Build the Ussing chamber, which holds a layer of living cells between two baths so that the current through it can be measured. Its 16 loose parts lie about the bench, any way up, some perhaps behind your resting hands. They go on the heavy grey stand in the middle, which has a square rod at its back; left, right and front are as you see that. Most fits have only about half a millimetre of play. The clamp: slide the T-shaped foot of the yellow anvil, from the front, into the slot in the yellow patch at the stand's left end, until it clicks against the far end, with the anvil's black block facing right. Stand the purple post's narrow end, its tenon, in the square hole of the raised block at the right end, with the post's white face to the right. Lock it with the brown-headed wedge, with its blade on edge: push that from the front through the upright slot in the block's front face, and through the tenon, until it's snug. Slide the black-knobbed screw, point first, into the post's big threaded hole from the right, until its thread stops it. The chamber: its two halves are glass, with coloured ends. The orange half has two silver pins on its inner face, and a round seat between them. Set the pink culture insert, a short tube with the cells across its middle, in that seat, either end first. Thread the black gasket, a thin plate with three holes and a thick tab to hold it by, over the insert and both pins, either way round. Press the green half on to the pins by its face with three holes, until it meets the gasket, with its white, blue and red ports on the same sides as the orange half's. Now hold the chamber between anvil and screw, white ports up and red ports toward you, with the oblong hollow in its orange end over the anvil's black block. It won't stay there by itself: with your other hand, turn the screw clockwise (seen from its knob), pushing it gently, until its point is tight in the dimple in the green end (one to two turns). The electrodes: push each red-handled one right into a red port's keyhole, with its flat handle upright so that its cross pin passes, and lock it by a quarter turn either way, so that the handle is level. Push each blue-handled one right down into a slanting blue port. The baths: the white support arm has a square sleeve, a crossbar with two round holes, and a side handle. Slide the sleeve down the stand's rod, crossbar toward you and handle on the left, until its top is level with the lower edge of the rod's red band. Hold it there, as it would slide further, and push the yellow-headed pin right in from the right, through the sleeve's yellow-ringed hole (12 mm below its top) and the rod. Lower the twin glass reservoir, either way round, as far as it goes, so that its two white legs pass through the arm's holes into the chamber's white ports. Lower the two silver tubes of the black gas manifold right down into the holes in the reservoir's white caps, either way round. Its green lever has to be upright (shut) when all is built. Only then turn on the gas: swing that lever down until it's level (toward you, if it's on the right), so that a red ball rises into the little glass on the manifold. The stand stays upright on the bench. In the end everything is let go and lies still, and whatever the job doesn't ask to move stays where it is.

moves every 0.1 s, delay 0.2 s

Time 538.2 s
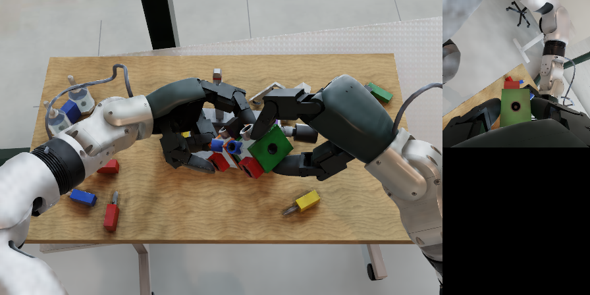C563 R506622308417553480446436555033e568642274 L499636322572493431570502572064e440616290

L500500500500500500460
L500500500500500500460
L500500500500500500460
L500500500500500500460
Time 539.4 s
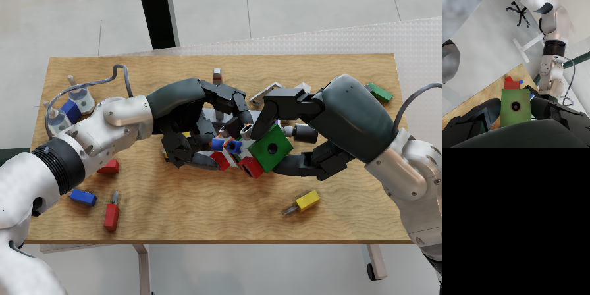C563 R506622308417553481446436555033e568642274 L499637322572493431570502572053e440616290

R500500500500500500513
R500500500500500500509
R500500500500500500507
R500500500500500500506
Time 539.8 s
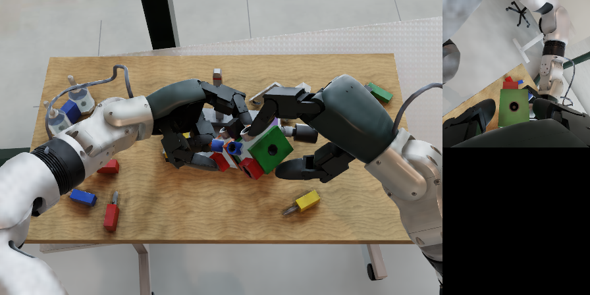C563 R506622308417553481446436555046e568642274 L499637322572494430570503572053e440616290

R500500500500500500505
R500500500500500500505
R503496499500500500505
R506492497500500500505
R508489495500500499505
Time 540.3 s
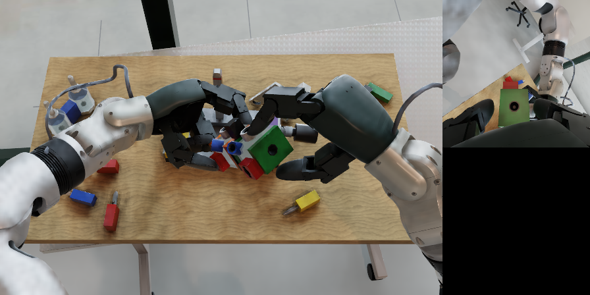C563 R506621308417553481447436555047e568641274 L499637322572494430570502572053e440616290

R509489494
R507493496
R504497498
hold
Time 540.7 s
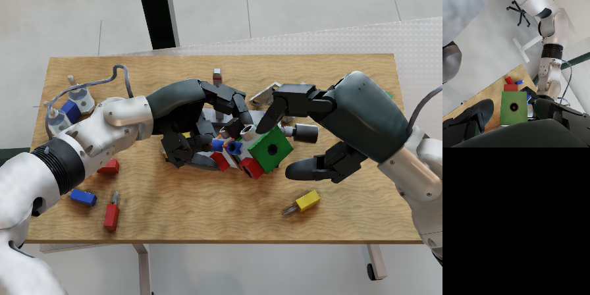C563 R509618306418553481446436554048e569640274 L499637322572494430570502572053e440616290

hold
hold
hold
hold
hold
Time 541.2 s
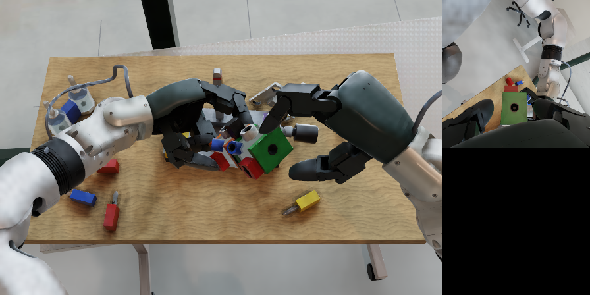C563 R509618306418553481446436555048e569640274 L499637322572494430570502572053e440616290

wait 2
R503498500498501499500
R507496499496502498500
R517500500492505495500
R525504501489507492500
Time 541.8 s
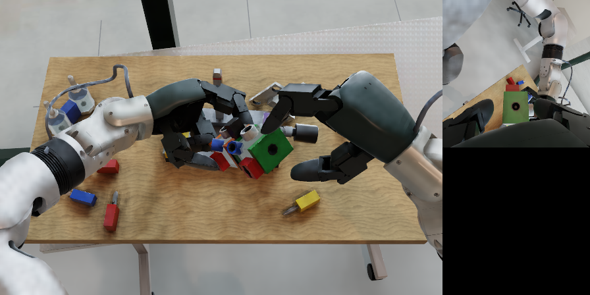C563 R511617306419555480446440558048e571638273 L499637322572494430570502572053e440616290

R537514506485509489500
R545520510482511487500
R552527513481512486500 L499500501500498501490
R553529514481512486500 L499500502501496502490
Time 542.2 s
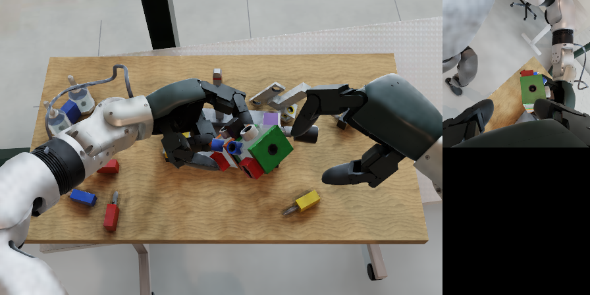C563 R522622307424561478446458573048e575635269 L499637322572494430570502572053e440616290

R552531516482512486500 L497500505502492505490
R550531517483513485500 L494501509503489508490
R543529515484511485500 L492503512504487510490
R538528513485510486500 L491505514504486511490
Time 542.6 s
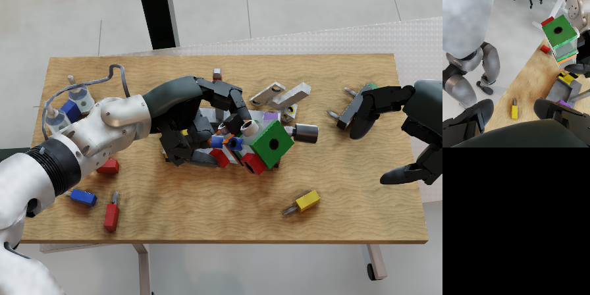C563 R540632311430566472452486587048e578632264 L498636324578498437563503578053e439614289

R530522510488508488500 L489505515504486511490
R524519508489508489500 L488505516504486512490
R516512505492506491500 L488506517504485511490
R511507503493505492500 L488506518504485511490
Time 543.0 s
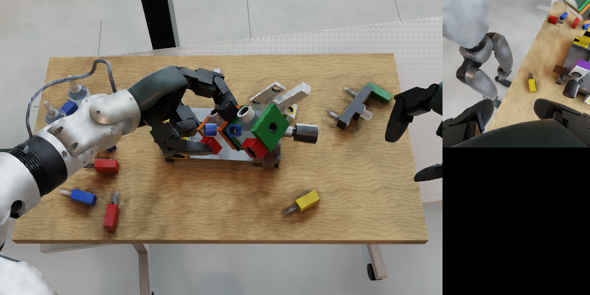C563 R551641315436570467461508592048e578629265 L494636330587512453547505588053e437610287

R507504502496503495500 L488507518504485511490
R504502501499502496500 L487507518505485512490
R503501501 L487508518505485512490
R502500501 L487509518505484511490
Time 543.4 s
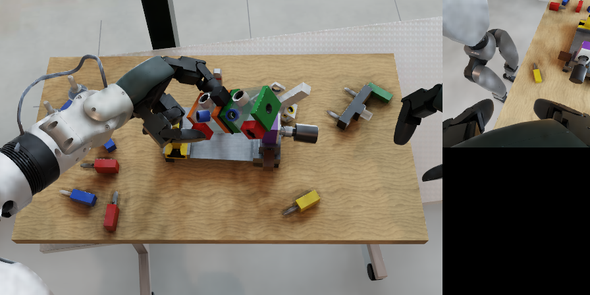C563 R553642315438570465464515592048e578628266 L490637335592523468532505595053e437608287

R503499502 L488511517505484511490
R503499502 L489512516505485511490
R502499501 L491514512504487511490
L494515508504489510490
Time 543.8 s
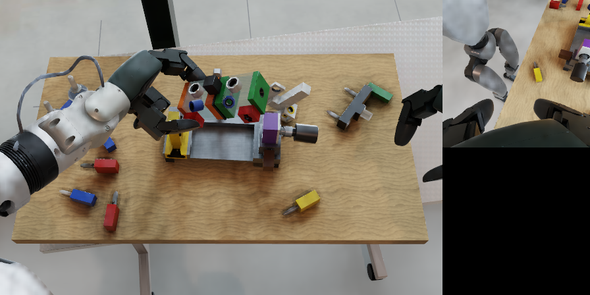C563 R553642315439571465465515592048e578628266 L486640341593535487513503599053e437607287

L496515505503493510490
L498514503502497510490
L498514502502499511490e502505503
L498513502502499511490e502505503
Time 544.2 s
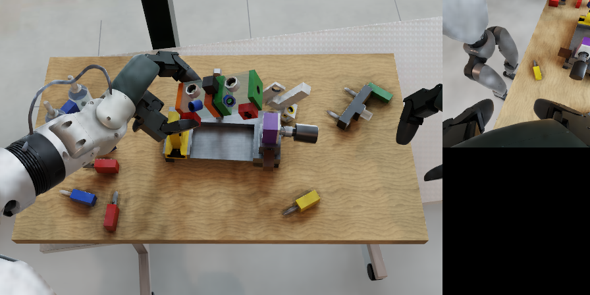C563 R553642316439572466465515593048e578628266 L485645342590544496504501600053e438607287

L498509502502499508490
L499506501502500506490
L498504501502500504490
L498503501501500503490
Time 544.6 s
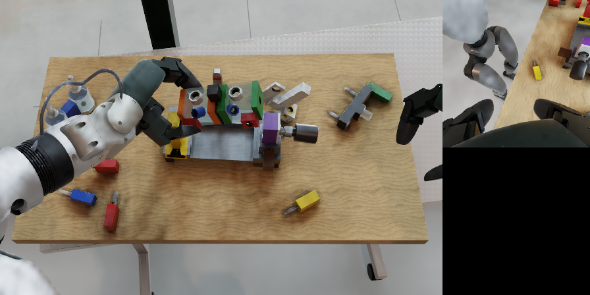C563 R553642316440572466465515593048e578627266 L485648343585552497503500600053e439608288

L498502501
L498502501
L498502501
L498501501
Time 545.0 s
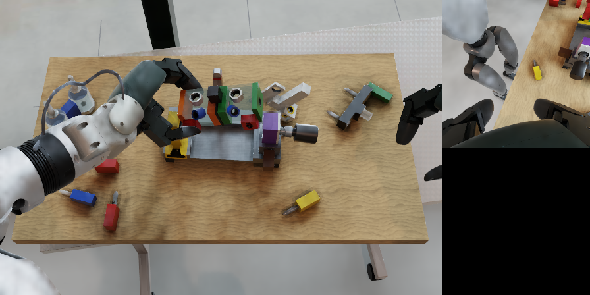C563 R553642316440572466465515593048e578627266 L485648343585553497503500600053e439608288

L498501501
hold
hold
hold
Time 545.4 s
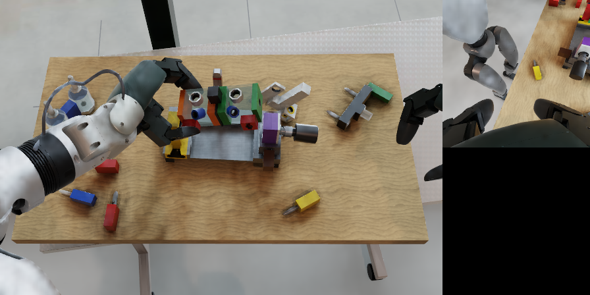C563 R553642316440572466465515593048e578627266 L485649343584554497503500600053e439608289

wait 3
L500503500500500501490
L500505500500500502490
L500508500500500503490
L500510500500500504490
L500511500501500505490
L499512500501499505490
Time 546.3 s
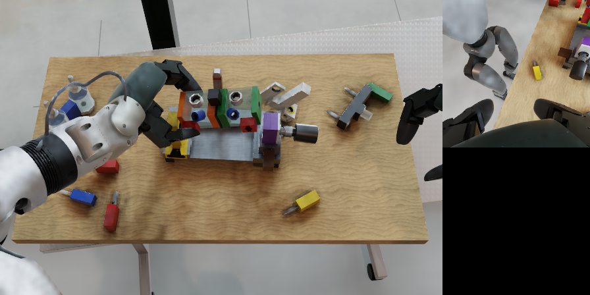C563 R553642316440572466465515593048e578627266 L485651343582557497503500600053e440609289

L499512500500499506490
L499513500500499506490
L499513500500500506490
L499511500501500505490
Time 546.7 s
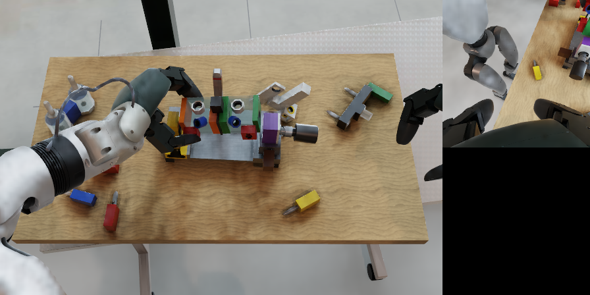C563 R553642316440572466465515593048e578627266 L485655343578562498503499600053e441610290

L499508500501500504490
L499508500500499503490
L499508500500499503490
L499507500500499503490
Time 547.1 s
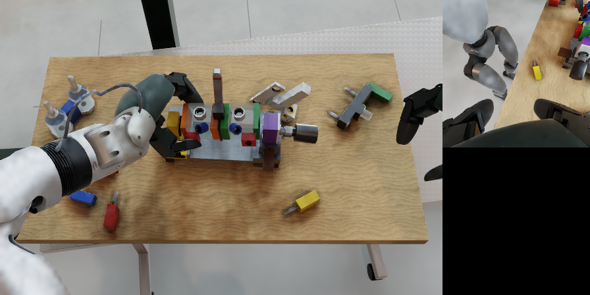C563 R553642316440572466465515593048e578627266 L485658343575566499503499600053e442611291

L499507500500500503490
L499507500500500503490
L499505500
L499503500
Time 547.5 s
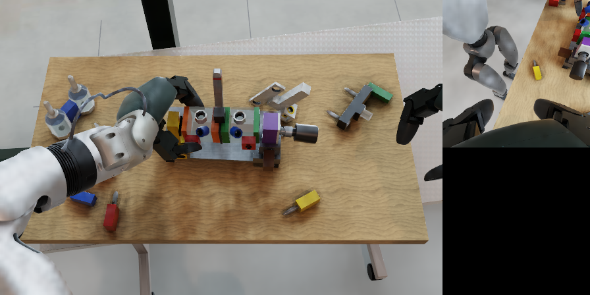C563 R553642316440572466465515593048e578627266 L485660343573568499503499600053e443611292

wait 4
L499501500
L498501500
L498500500500500501490
L498500500
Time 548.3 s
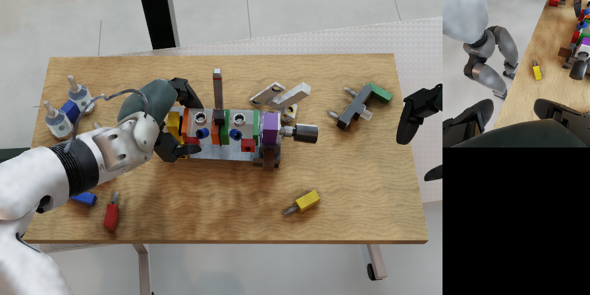C563 R553642316440572466465515593048e578627266 L484661343572569499503499600053e443612292

L497500500
L497498500500500501490
L497499500
L497499500
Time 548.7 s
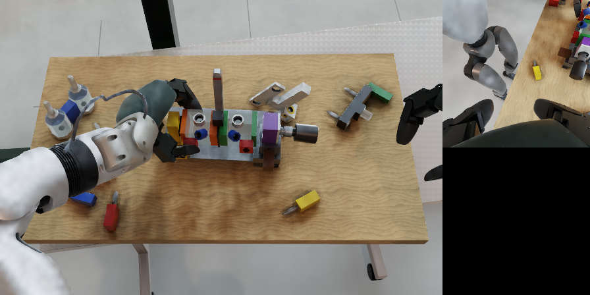C563 R553642316440572466465515593048e578627266 L484661343572570499503499600053e443612292

L497498500500500501490
L497498500
L497499501
L497499501
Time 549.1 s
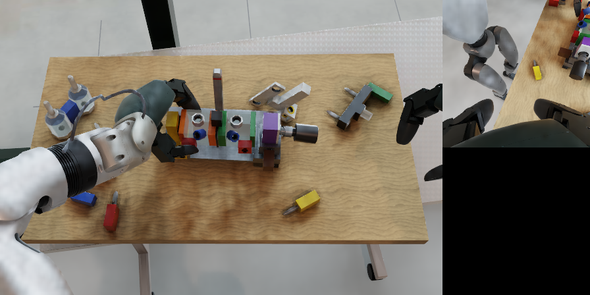C563 R553642316440572466465515593048e578627266 L484661342571570498503499600053e443612292

L497498501
L497498501
L497499501
L497499501
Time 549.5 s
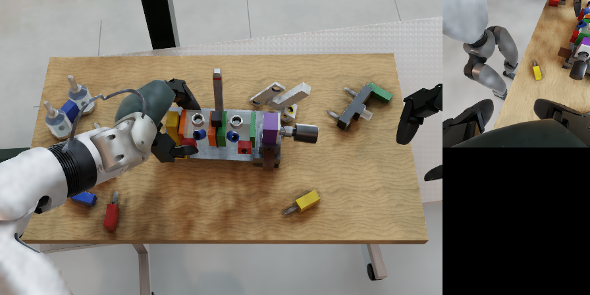C563 R553642316440572466465515593048e578627266 L484661342571570498504500600053e443611292

L497499501
L498499501
L498500501
hold
hold
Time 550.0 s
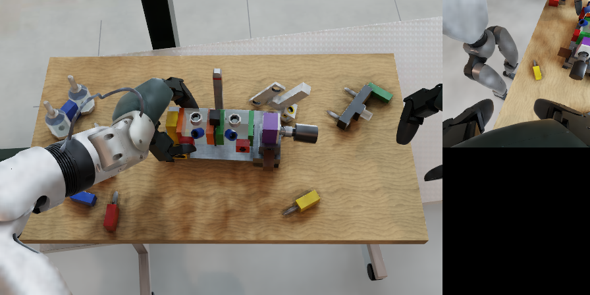C563 R553642316440572466465515593048e578628266 L483661343571570499503499600053e442611291

R499501501503501502489
R498502502507502503489
R491506505515504507493
R485508509522506509500
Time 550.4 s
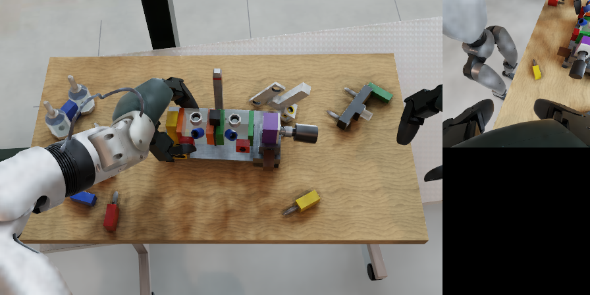C563 R553644316438573471468510594044e578631263 L483661343571570499503499600053e442611291

R480511513527508511500
R478512517530509511500
R476515519532510511500
R475516519532510510500
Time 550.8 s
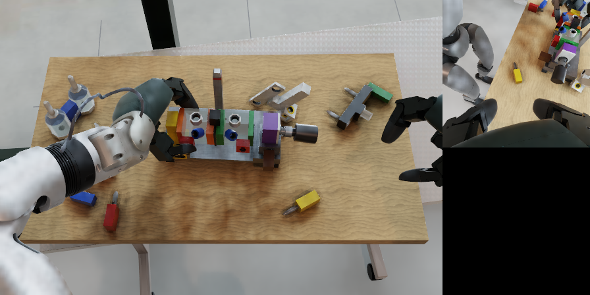C563 R547649320427568495476482595042e576639259 L483661343571570499503499600053e443611292

R473518519531510509500
R471521518530509509500
R471522517527507508500
R472521515524506507500
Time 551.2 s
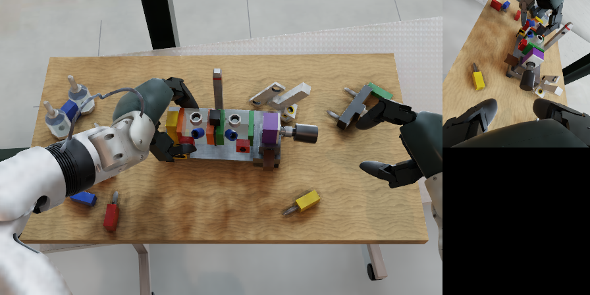C563 R537656330420549534498441581042e566653256 L483661343571570499503499600053e443611292

R473517511517503505500
R474513509512501503500
R479509506506499501500
R482507504503498500500
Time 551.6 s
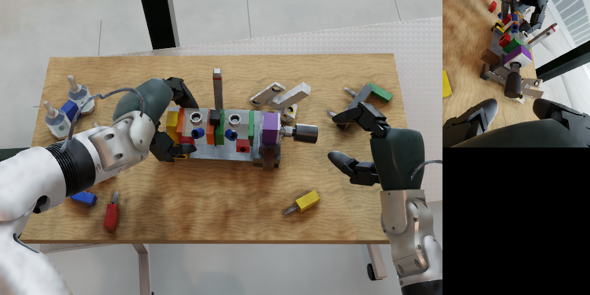C563 R531661335420537548507426567042e559658258 L483661343571571499503499600053e443611292

R487504500
R489502499
R491500498
R491500498
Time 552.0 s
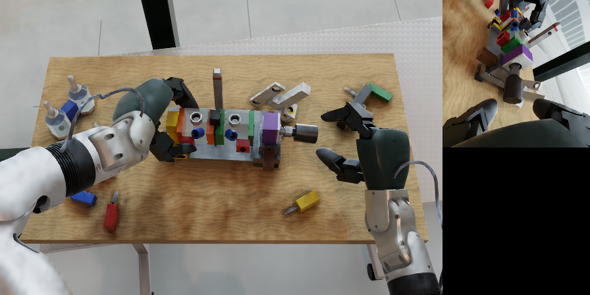C563 R529662337421536549507425566042e557659259 L483661343571570499503499600053e443611292

R491500498
R491500498
R493499498
R495499499
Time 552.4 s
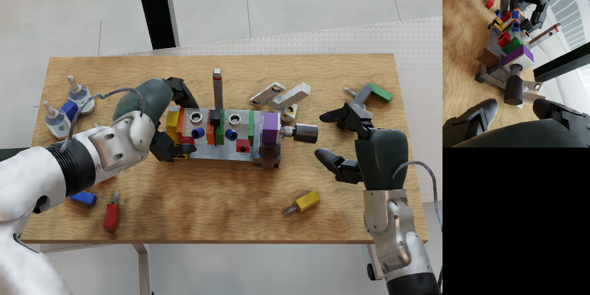C563 R528663336420536548506425566042e557659259 L483661343571570499503499600053e443611292

R497499499
hold
hold
hold
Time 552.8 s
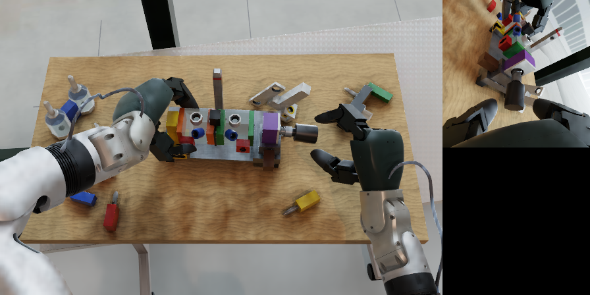C563 R527662336419535548506425565042e556659260 L483661343571570499503499600053e443611292

hold
R497503502
R493504504
R491506506
R491507506
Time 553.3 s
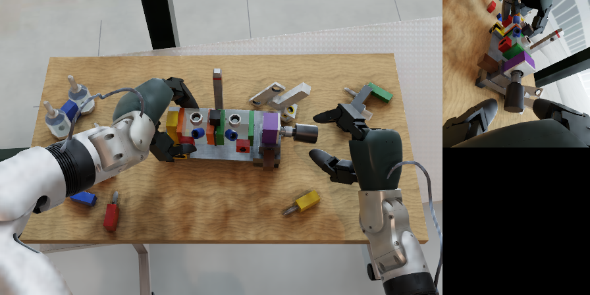C563 R525662336419535547506424565042e556659260 L483661343571570499503499600053e443611292

R495505504499501499495
R498503502499501499495
R500501501499501500491
R500500501500500500491
